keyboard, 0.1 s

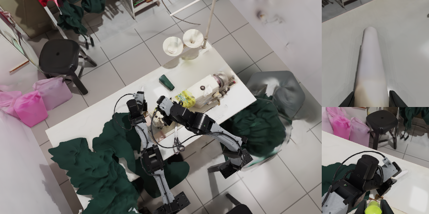R -8 1130 336, -70 54 47, 55 0 83, 12. L -122 1505 512, 12 57 81, 99 -7 -10, 28. Camera 1535, 0 96 29, 100 0 0

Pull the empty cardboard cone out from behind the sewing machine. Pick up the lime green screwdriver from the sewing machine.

R> x10 L> x10
